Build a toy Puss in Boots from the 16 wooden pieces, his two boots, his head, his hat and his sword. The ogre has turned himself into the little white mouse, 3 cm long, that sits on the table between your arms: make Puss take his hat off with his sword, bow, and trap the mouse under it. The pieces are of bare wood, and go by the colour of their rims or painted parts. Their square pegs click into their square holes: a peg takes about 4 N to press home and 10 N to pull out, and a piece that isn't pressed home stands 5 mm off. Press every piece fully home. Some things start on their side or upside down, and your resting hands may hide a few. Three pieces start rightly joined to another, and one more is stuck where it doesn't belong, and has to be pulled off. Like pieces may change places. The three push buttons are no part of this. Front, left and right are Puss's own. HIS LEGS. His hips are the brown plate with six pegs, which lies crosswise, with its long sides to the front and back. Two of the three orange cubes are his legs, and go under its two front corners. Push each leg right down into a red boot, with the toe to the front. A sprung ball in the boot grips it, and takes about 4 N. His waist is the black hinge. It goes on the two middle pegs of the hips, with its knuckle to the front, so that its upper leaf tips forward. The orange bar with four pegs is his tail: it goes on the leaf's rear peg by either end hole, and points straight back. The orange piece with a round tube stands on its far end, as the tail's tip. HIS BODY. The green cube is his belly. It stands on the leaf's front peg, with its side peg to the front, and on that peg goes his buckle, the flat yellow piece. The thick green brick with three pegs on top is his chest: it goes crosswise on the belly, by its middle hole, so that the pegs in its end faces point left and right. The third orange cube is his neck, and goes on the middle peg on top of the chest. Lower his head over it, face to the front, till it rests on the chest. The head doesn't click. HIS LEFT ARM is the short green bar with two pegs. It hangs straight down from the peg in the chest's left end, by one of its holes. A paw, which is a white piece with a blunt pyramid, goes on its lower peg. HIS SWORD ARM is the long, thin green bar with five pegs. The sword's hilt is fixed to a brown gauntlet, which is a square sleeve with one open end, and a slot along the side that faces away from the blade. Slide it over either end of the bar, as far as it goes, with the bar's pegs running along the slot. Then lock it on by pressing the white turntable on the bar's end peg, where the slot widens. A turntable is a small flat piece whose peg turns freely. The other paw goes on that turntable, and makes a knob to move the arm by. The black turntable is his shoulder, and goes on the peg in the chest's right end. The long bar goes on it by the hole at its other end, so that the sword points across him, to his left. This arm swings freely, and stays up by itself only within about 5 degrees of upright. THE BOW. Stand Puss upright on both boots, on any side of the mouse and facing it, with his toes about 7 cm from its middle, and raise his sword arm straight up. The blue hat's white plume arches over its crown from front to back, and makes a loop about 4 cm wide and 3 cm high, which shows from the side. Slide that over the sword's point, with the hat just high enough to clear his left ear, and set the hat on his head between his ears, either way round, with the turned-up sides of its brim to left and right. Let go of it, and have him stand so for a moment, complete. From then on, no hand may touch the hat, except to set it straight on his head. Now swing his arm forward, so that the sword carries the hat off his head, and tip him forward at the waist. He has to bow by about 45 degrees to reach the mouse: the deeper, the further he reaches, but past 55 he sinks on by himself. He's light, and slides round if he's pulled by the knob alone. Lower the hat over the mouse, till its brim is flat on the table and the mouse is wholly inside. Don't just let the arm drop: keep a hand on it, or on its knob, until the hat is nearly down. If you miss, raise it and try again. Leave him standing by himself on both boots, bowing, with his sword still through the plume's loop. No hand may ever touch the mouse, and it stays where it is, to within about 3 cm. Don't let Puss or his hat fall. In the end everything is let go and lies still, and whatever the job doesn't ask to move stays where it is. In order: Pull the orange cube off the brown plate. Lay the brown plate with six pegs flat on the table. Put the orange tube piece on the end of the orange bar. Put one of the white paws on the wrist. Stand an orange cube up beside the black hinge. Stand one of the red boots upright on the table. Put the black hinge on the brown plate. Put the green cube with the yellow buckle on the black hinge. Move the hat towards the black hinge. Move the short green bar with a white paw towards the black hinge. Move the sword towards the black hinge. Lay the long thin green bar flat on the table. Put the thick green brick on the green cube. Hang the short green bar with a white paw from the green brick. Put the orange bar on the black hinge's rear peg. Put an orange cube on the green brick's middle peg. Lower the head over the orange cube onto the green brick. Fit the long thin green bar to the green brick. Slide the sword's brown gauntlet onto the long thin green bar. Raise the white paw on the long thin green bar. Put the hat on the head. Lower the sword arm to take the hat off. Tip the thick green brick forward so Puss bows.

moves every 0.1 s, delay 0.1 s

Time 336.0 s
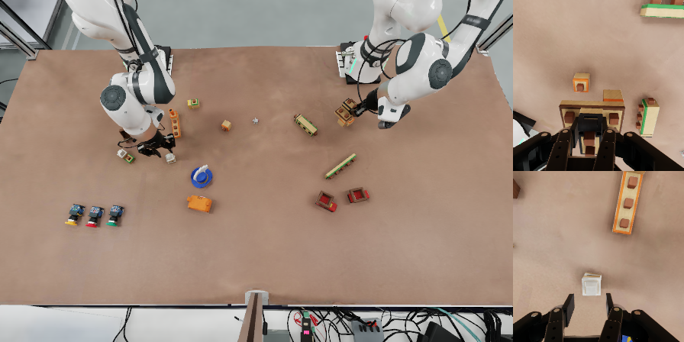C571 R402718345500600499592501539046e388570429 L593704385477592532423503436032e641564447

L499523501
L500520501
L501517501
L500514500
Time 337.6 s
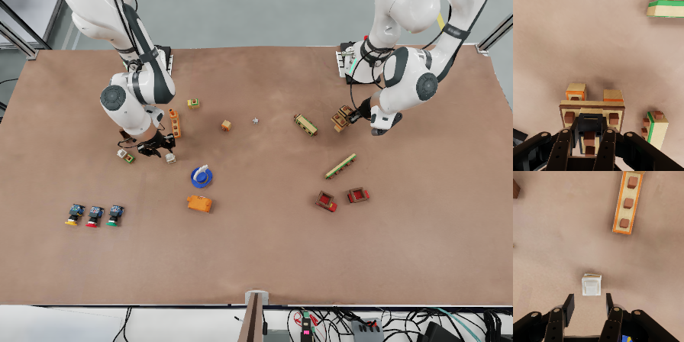C571 R402718345500600499592501539046e388570429 L593714384478592532422503438032e630564439

hold
hold
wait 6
L500503500
L500505500501500501490
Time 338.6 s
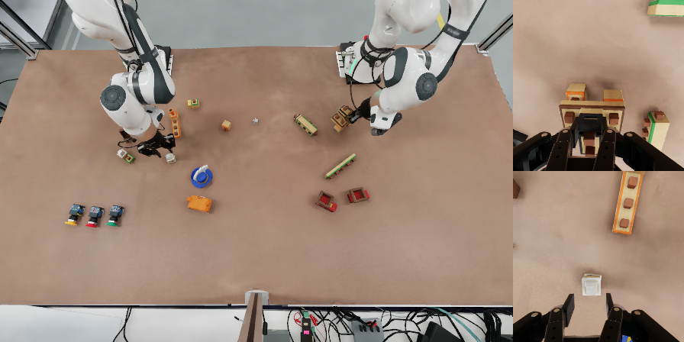C571 R402718345500600499592501539046e388570429 L592715385478592532422503438032e629564438

L500506500
L502506500
L502505499
L501503498
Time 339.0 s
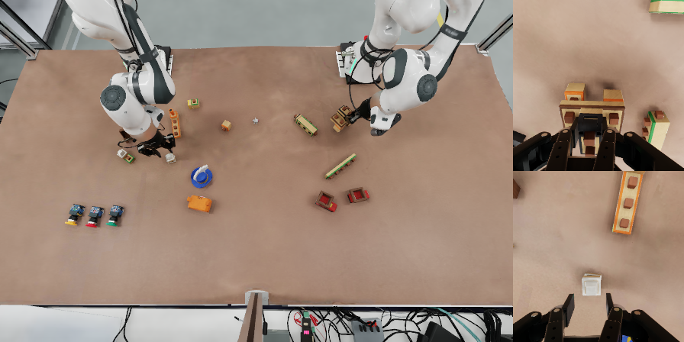C571 R402718345500600499592501539046e388570429 L592716385477591533422502437032e628564438

L501501497
L500500497
L500500497
L500500497
L500500497
L501500497
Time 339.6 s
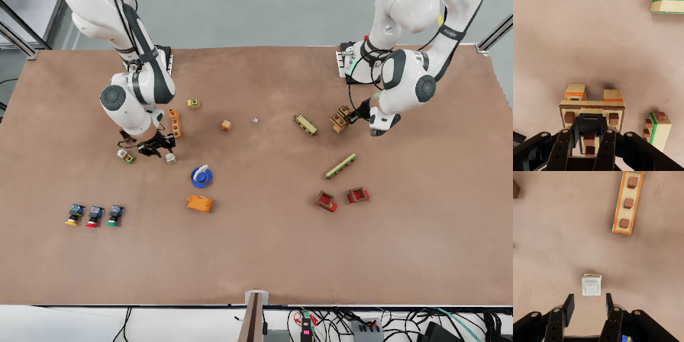C571 R402718345500600499592501539046e388570429 L592716385477592533422503438032e627564437

hold
hold
hold
hold
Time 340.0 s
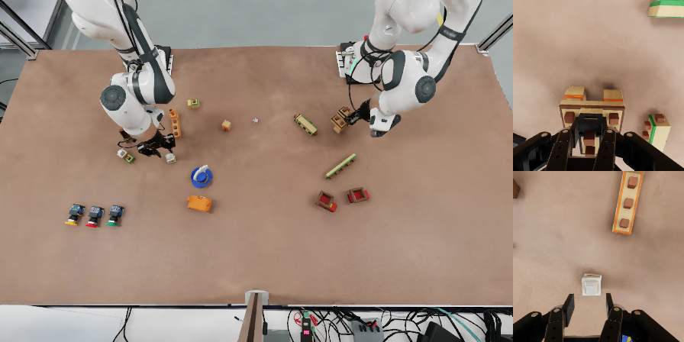C571 R402718345500600499592501539046e388570429 L593717384478592533422503438032e626564437

L499499502
L499499502
L499499502
L499499502
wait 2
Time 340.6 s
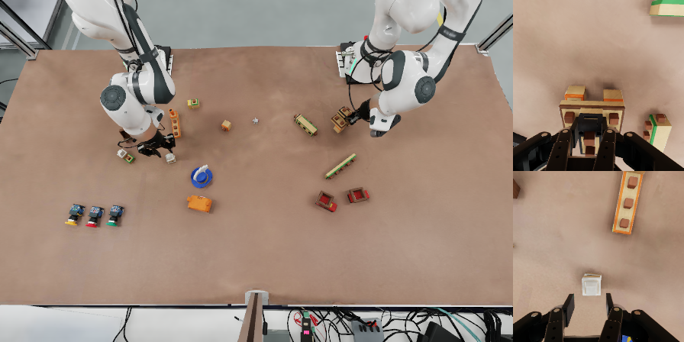C571 R402718345500600499592501539046e388570429 L593717385478592533422503438032e626564437

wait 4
L499500500
hold
L499501500
L499502500
L500503500
L500504500
L502505500
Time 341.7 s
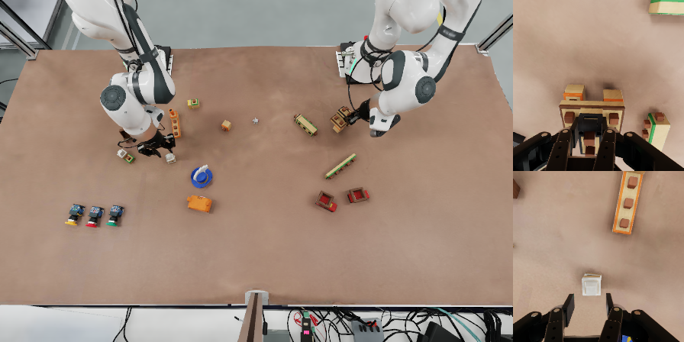C571 R402718345500600499592501539046e388570429 L592717385476591533422503438032e626564437

L502506500
L503506500
L504506500
L504506500
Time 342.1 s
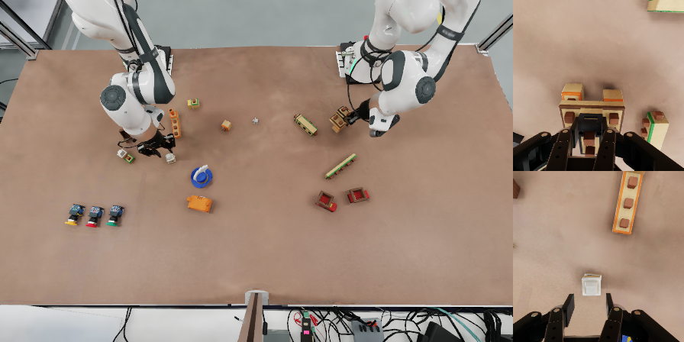C571 R402718345500600499592501539046e388570429 L591717385476591533422502437032e626564436

L504506499
L504505499
L504505499
L504505499
L504505499
L504505500
L504505500
L504505500
L504505500
L504505500
L504502500
L504499500
L504495500
L504491499
L504491499
L503490500
L502491500
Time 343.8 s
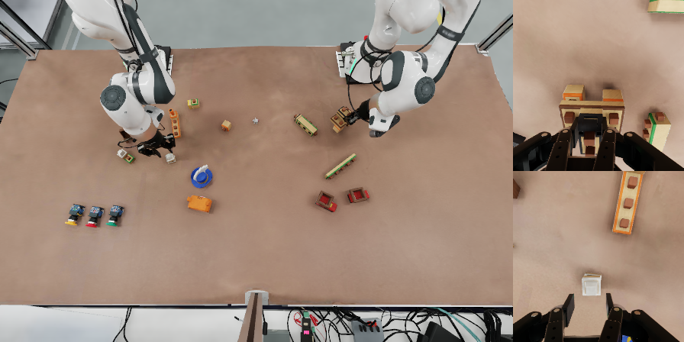C571 R402718345500600499592501539046e388570429 L592717385477592533421503439032e625564436

L501492500
L501492500
L501492500
L501492500
L501492500
L500492500
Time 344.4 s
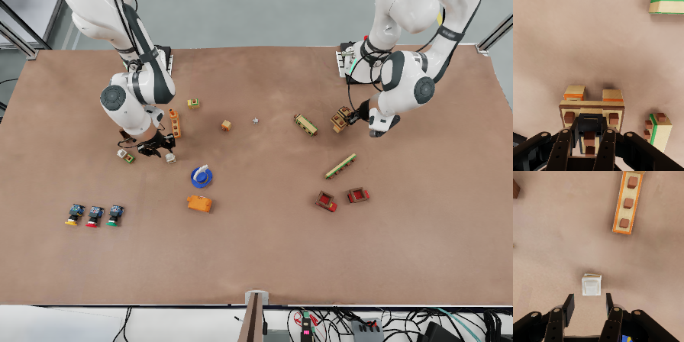C571 R402718345500600499592501539046e388570429 L593717385479592533421504438032e626564437

L499492500
L497492501
L497494502
L498497503
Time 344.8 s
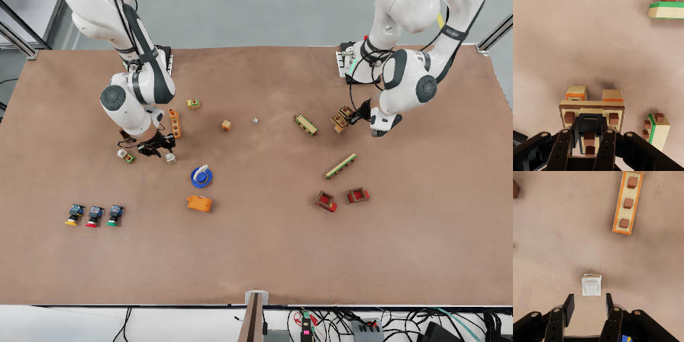C571 R402718345500600499592501539046e388570429 L593715384478592533422503438032e628564438

L499501503
L500503504
L501504503
L501503501
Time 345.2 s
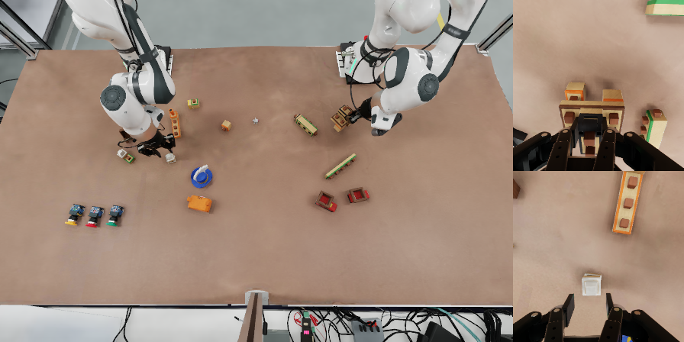C571 R402718345500600499592501539046e388570429 L592714385477591533422503438032e630564438

L501503499
L501502498
L501502498
L501502498
L501502498
L501502498
L501502499
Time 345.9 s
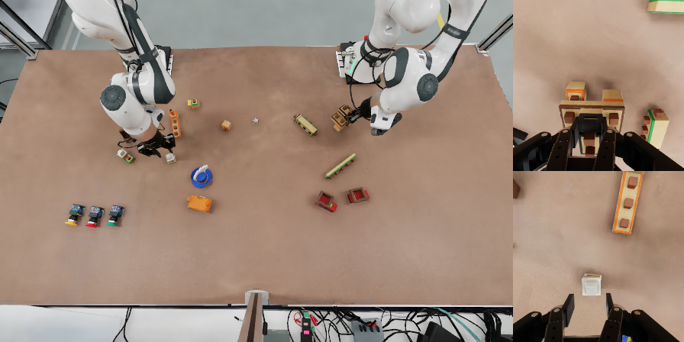C571 R402718345500600499592501539046e388570429 L592714385477591533422503438032e629564438

L501502499
L501502500
L501502500
L501505500
L501507500
L500507499
L499506499
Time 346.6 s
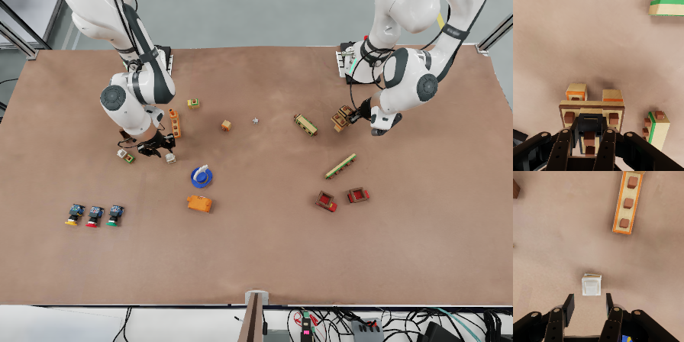C571 R402718345500600499592501539046e388570429 L593715385478592533422504437032e629564438

L497505499
L496503499
L495502499
L495501499
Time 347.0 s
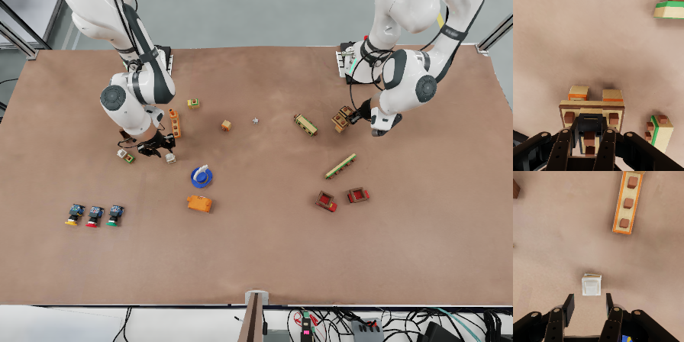C571 R402718345500600499592501539046e388570429 L594716385479592533422505437032e627564437

L495501499
L496501499
L498501498
hold
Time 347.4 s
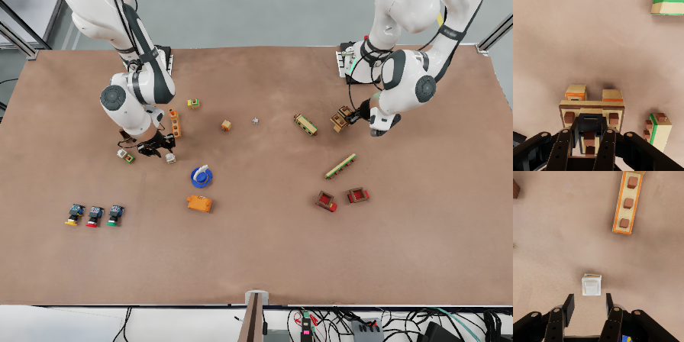C571 R402718345500600499592501539046e388570429 L592717385477592533422503438032e627564437

L500499498
L500499498
L500499498
hold
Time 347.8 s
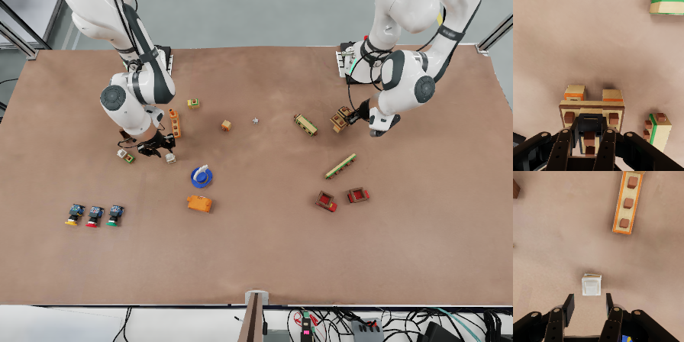C571 R402718345500600499592501539046e388570429 L592717385478592533422503438032e626564437

hold
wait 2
L500500501
L500501501
L500502501
